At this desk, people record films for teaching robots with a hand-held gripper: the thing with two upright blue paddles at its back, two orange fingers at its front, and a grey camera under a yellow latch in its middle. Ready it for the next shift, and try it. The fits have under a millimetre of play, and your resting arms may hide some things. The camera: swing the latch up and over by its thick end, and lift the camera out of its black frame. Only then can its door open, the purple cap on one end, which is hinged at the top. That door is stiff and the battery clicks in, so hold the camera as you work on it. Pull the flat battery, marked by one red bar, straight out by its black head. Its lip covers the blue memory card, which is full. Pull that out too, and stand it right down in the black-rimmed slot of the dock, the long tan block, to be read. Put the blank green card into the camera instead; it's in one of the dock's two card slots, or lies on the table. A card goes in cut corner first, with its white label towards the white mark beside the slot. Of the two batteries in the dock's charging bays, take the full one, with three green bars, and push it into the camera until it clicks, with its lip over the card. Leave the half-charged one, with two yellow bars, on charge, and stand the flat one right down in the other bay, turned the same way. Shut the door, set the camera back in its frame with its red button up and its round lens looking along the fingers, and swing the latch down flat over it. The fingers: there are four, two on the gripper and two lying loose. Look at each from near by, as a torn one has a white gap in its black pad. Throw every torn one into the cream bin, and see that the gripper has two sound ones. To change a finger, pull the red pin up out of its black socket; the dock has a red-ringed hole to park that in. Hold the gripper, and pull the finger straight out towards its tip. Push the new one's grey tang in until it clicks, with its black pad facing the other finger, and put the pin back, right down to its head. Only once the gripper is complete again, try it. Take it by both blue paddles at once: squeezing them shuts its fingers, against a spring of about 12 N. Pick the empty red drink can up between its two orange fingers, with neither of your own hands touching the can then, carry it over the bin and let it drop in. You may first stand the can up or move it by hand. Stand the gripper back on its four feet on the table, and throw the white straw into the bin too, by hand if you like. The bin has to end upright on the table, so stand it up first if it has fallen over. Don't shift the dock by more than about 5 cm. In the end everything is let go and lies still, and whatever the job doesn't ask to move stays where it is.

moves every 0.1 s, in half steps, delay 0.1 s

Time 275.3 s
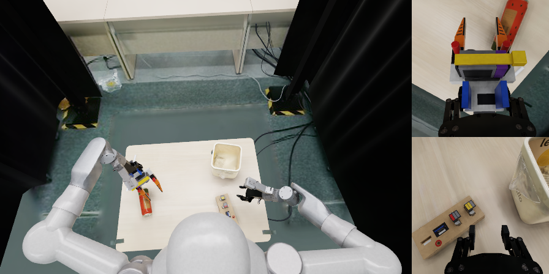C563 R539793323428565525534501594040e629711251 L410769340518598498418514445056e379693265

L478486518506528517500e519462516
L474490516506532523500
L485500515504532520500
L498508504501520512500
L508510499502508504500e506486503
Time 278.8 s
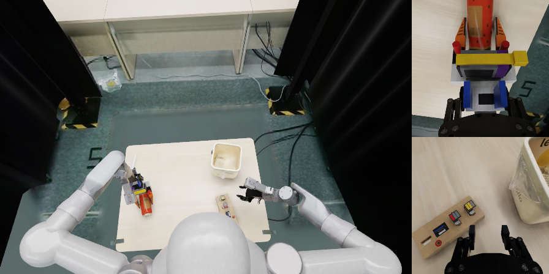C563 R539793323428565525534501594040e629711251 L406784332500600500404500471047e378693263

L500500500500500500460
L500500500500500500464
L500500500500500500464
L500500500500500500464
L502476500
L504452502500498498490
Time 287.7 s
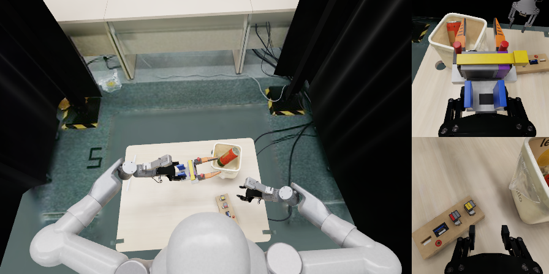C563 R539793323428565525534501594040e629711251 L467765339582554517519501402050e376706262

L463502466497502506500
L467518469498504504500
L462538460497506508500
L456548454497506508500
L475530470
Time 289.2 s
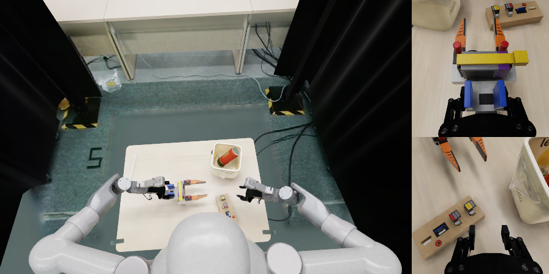C563 R539793323428565525534501594040e629711251 L452795325577563508510501401050e374713256

L497558488
L499542490
L499534492
L499532494
L499530492e504518502
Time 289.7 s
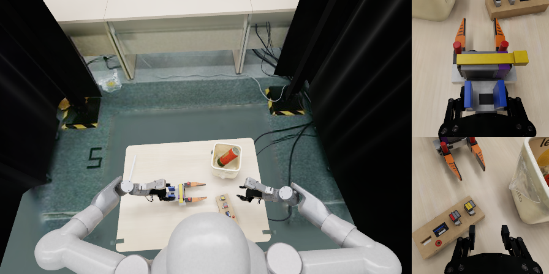C563 R539793323428565525534501594040e629711251 L452805324577564508509501400050e375716260

L501526492e502518500
L501520494
L500518496
L500512496
L500514496
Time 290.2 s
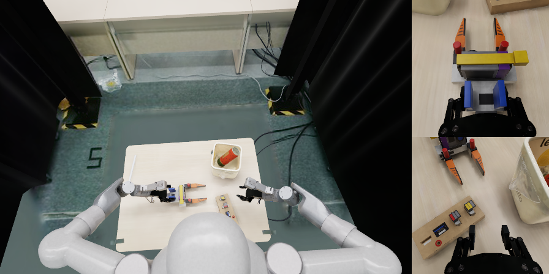C563 R539793323428565525534501594040e629711251 L452809324577564507509500400050e376719261

L500516496
L501514494
L499510494500502500520
L499508494500502500520
L499506494498500502511
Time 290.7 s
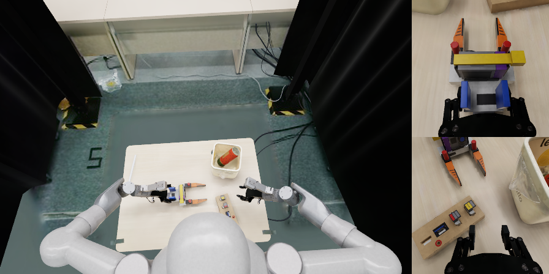C563 R539793323428565525534501594040e629711251 L452810324577563507509501400062e377720262

L499508494
L499508494
L499508492
L499508492
L499508492
L497508494
L497508494
L499506494
L499506494
L497506494
L499506494
L499506494
L499506494
L499506494
L497506494
L497506494
L498504496
L498504496
L498504496
L498504498
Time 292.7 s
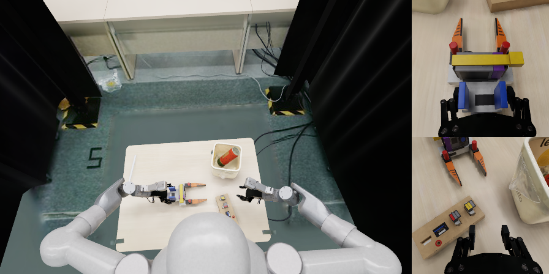C563 R539793323428565525534501594040e629711251 L452811324577564507509500400068e377720262

L498504498
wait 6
L480482494
L461466488
L436454496508504505500
L425452505513508507500
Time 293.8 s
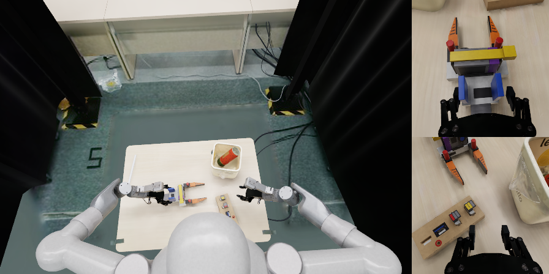C563 R539793323428565525534501594040e629711251 L447808322576565506507500400069e375718258

L438468518521512512500
L451492526527518517500
L461500527528522519467
L461502527528520519467
L466498525527522517478
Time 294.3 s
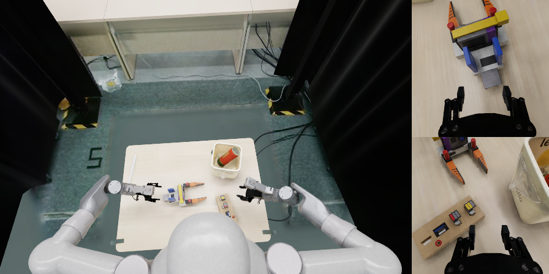C563 R539793323428565525534501594040e629711251 L433805325567574508490520403050e373715254

L464500525524522518494
L461500527524522518500
L466500525524524518500e500506498
L466500525522524518500e500508498
L466504521520524518500
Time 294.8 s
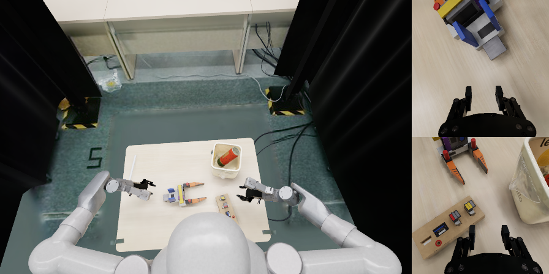C563 R539793323428565525534501594040e629711251 L423806330555583511463536414036e373714254

L462506521520526520500
L466502523520526520500
L466500525518526520500
L466500525518528520500
L466500525518528520500
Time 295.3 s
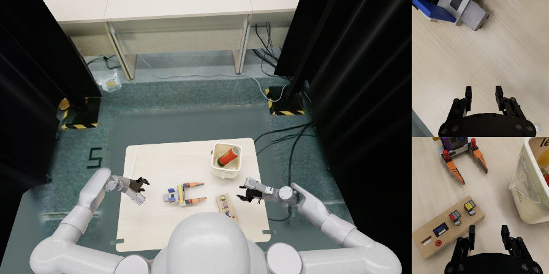C563 R539793323428565525534501594040e629711251 L412809335542590514437540433036e374715255

L466500525518526520500
L468500525516526520500
L468502523516528520500
L466502525514530519500
L466502523512528521500
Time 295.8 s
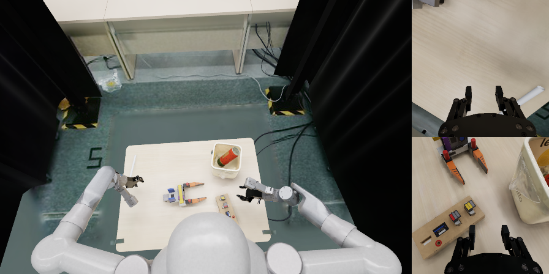C563 R539793323428565525534501594040e629711251 L402810340528594519415533459036e374715257

L468502523512528521500
L468500521510530521500
L466502523508530523500
L468502525508530523500
L470502521508528521500
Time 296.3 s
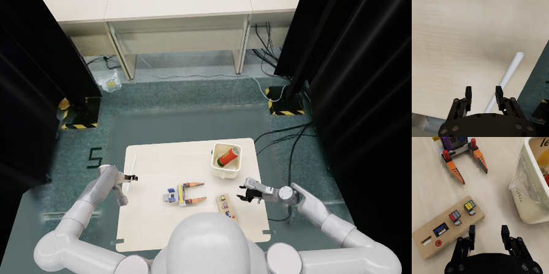C563 R539793323428565525534501594040e629711251 L392812345513597522402516487036e375715260

L472502515506522517500
L479502512505516513500
L489506511503510508500
L495510510502506504500
L497512508502506502500
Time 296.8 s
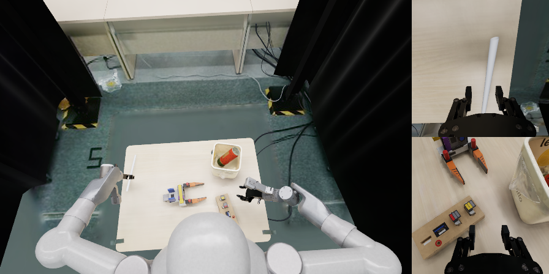C563 R539793323428565525534501594040e629711251 L386813348504597525400503504036e376715262

L495512506502504504500
L495512506500504504500
L497510506
L497510506502504502500
L500506502
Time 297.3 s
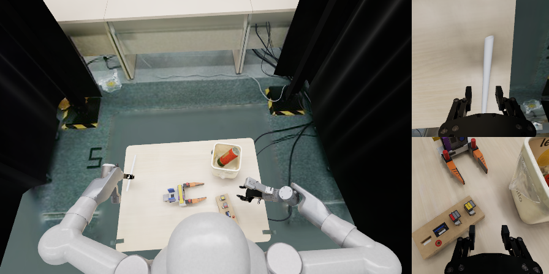C563 R539793323428565525534501594040e629711251 L385816350502597525400500508036e377715264

hold
hold
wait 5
L495514510
L490530517500496500500
L493540515
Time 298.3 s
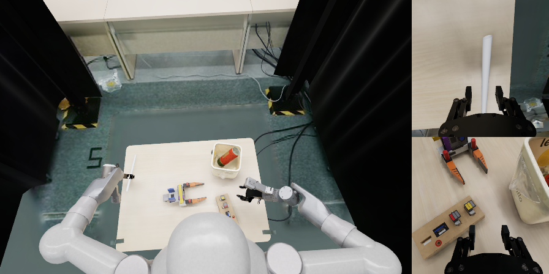C563 R539793323428565525534501594040e629711251 L384818351502596526400500508036e378716265

L499542510
L499530506
L500518502
L500506502500500500464
L502506500498502500464
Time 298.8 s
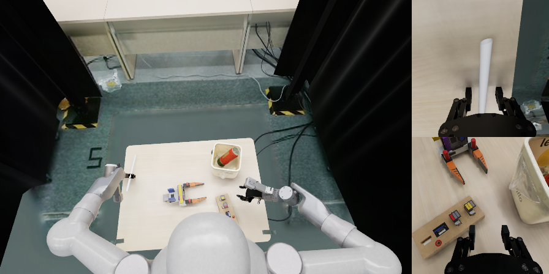C563 R539793323428565525534501594040e629711251 L384824354502596526400500507030e380719270

L500500500500500500477
L500500500
hold
hold
hold
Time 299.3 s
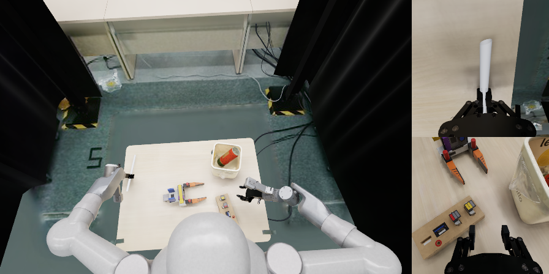C563 R539793323428565525534501594040e629711251 L384824354502597526400500507004e380719269

L500488502500500498507
L500478500
L498470502
L498468504
L500480504
L500490504
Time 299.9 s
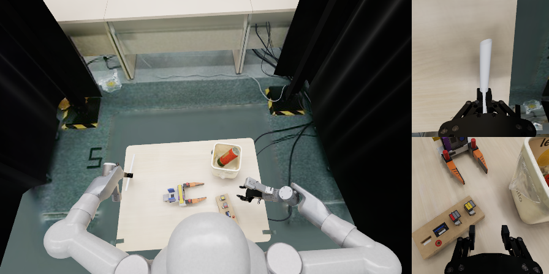C563 R539793323428565525534501594040e629711251 L384820353503597526400501507004e379717268

hold
hold
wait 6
L526486500499492492500
L552470503498486484500
L564462508500484482500
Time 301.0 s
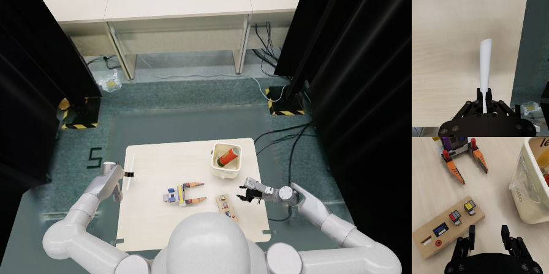C563 R539793323428565525534501594040e629711251 L388817353506597525400505502004e379716268

L562462508500484482500
L562464506498484482500
L560464506498484482500
L562464506500484482500
L560466506500484484500
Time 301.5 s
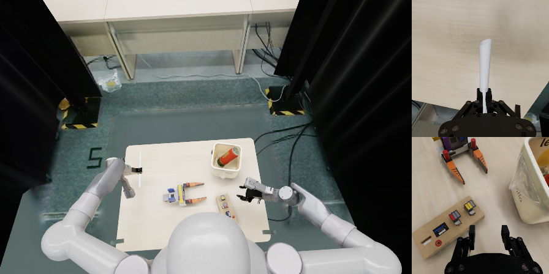C563 R539793323428565525534501594040e629711251 L404808355518595525404522486004e378715267

L560464506498484482500
L562464506500484482500
L560464508500484484500
L562466504498484482500
L562464506498484482500
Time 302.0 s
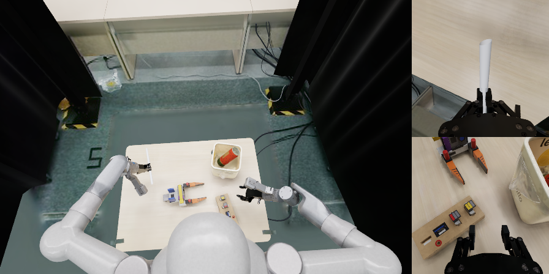C563 R539793323428565525534501594040e629711251 L420799356530591527412538471004e378714266

L562464506496486482500
L564464508496486482500
L568466508496484482500e503512506
L568466504496486482500e503514506
L568472500494486481500
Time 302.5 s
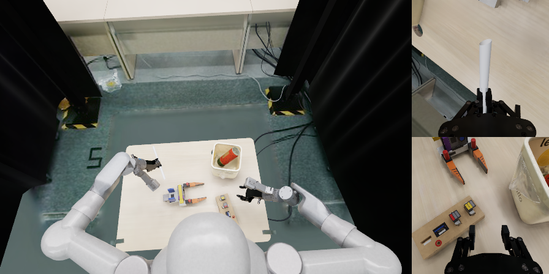C563 R539793323428565525534501594040e629711251 L436789358541586529426550456004e379714267

L568472502492486481500
L568470504494488481500
L568468504494488481500
L570468503490488481500
L568470502490488481500
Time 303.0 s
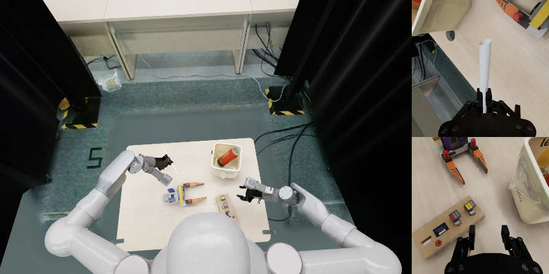C563 R539793323428565525534501594040e629711251 L453781358552580530442559443004e380715270

L568470504492488481500e512518517
L568472504490488481500e514520517
L570476501488490481500
L568474500490490481500
L570472503490490481500
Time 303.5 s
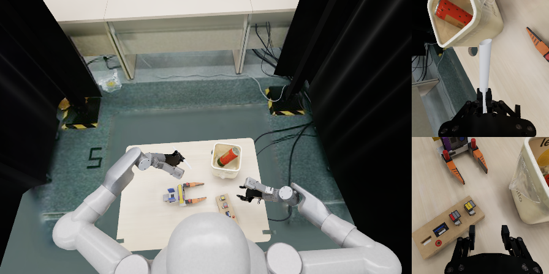C563 R539793323428565525534501594040e629711251 L469773360562573530461561431004e384718275

L566474502488490481500
L568472502488490481500
L568472504488488481500
L566474502490490481500e522526520
L566474500490490481500e524530518
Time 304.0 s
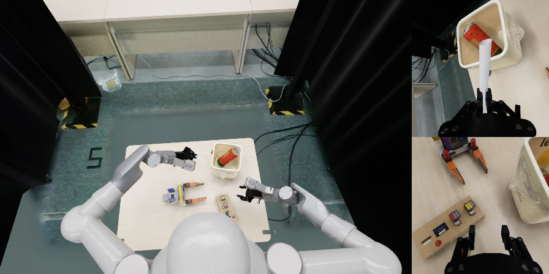C563 R539793323428565525534501594040e629711251 L485765361571564530480559422004e388720280

L570474501486490479500
L566476500488492479500
L564476504488490479500
L566476504484488478500
L560480502488492483500
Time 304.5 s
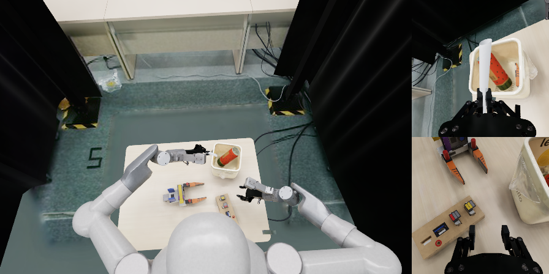C563 R539793323428565525534501594040e629711251 L502757362579553531499552414004e394726285

L560480502486492481500
L566478504482488476500
L550486501488492483500e529536511
L550490499486494481500e531540507
L558486503479490472500
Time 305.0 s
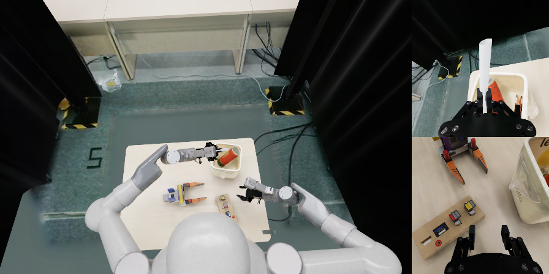C563 R539793323428565525534501594040e629711251 L516751363585542532515539409004e401732289

L560490502477490470500
L550496501477492472500
L542504500475494471500
L538506502475496471500
L530526501476496476500
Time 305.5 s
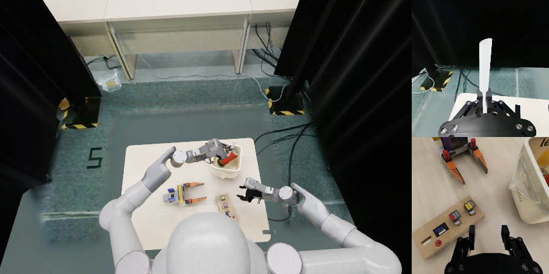C563 R539793323428565525534501594040e629711251 L528748364592525531529514405004e409742289

L526542500480496478500
L514560499489498489500e524544482
L506568499
L504544498
L504540496
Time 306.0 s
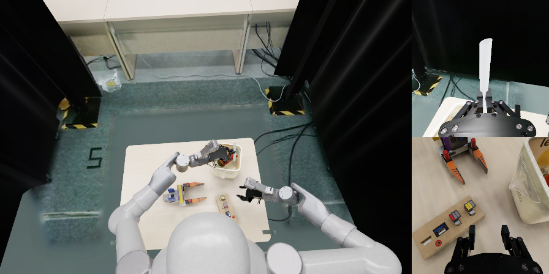C563 R539793323428565525534501594040e629711251 L531758364593517531532501405004e415751286

L504542496
L502548496
L504534496
L504528496
L504524496
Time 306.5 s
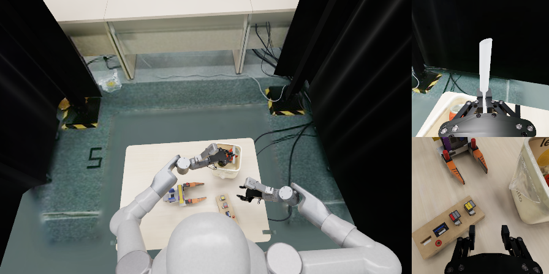C563 R539793323428565525534501594040e629711251 L531766364593517531532501405004e416753285

L504524496
L504522496
L504520496
L504520496
L504520496
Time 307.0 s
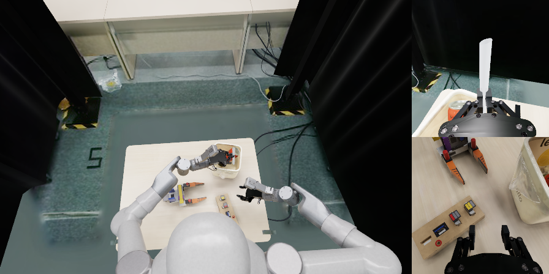C563 R539793323428565525534501594040e629711251 L532770364593517531532501405004e417754284

L504518496
L504512496
L504508496
L502506496
L502506496
L502506496e507508495
L502506496e507508495
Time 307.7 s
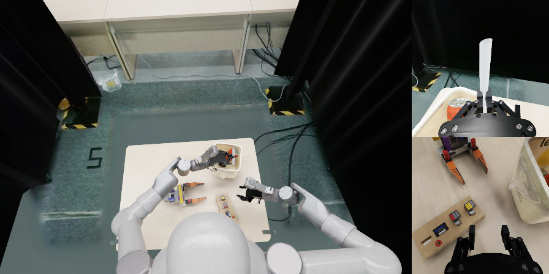C563 R539793323428565525534501594040e629711251 L531772364593517531532501405004e417755284

L504504498
L504502498
L504502498
L504502498
L504502498
L502502498
hold
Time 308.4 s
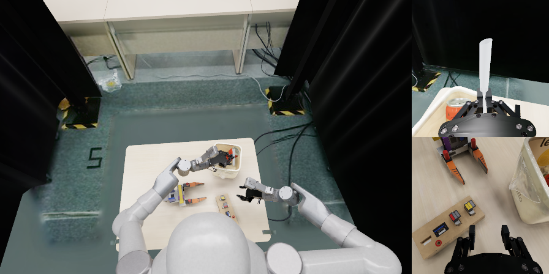C563 R539793323428565525534501594040e629711251 L532773364594517531531501405004e418756284

hold
hold
L500502500500500500532
L500502500500500500532
L500500500500500500522
L500500500500500500506
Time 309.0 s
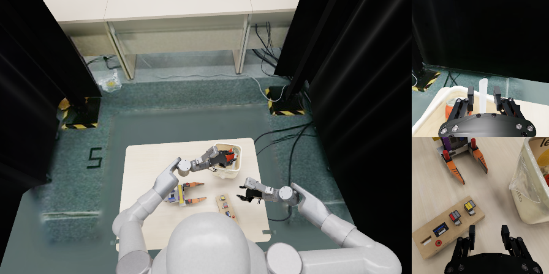C563 R539793323428565525534501594040e629711251 L532773364594517531531500405032e418756284

hold
hold
hold
L478488494
L459476488
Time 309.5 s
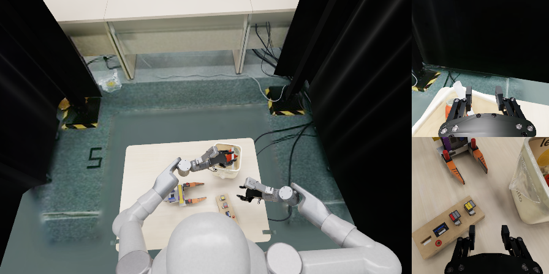C563 R539793323428565525534501594040e629711251 L532772363594517531531500405035e417755283

L437474488
L431480483
L427482483
L455490490
L455490492
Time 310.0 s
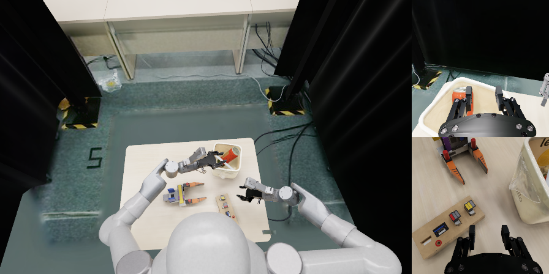C563 R539793323428565525534501594040e629711251 L517767360594517531531501405035e405753277

L449488483
L443490489e467498467
L455492490e477502472
L471496493
L476496494
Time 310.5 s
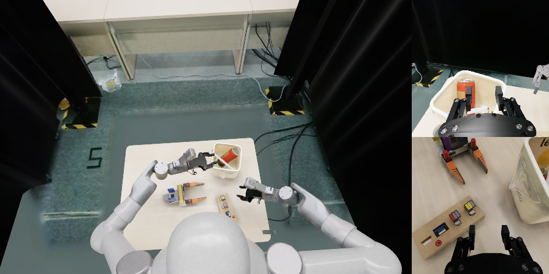C563 R539793323428565525534501594040e629711251 L506764357594517531531501405035e398752272

L478494494
L478496496
L482498496
L484496495
L484496495
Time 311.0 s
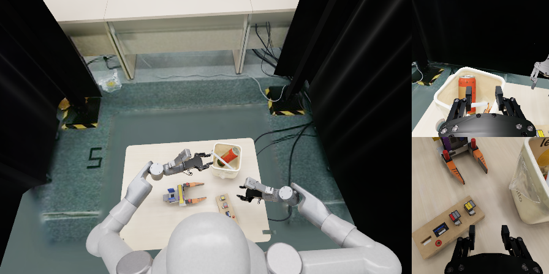C563 R539793323428565525534501594040e629711251 L502763355594517531531500405035e395751269

L486496497
L486498497
L490498497
L494500499
hold
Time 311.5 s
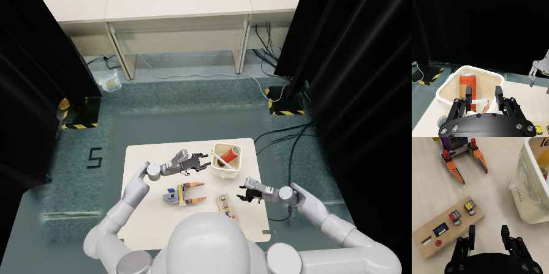C563 R539793323428565525534501594040e629711251 L499762355593517531531500405035e394750268

hold
hold
hold
hold
hold
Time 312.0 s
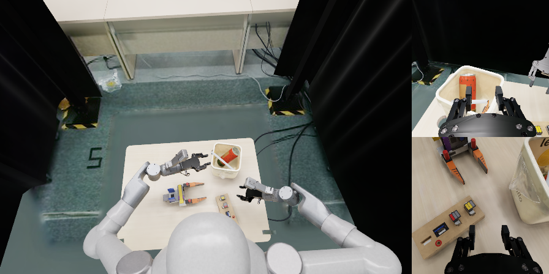C563 R539793323428565525534501594040e629711251 L499762355594517531531500405035e393750268

hold
hold
hold
hold
hold
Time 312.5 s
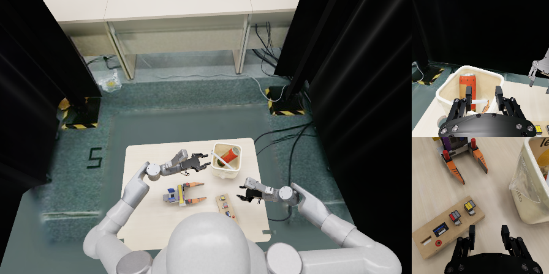C563 R539793323428565525534501594040e629711251 L499762355594517531531500405035e393750268

hold
hold
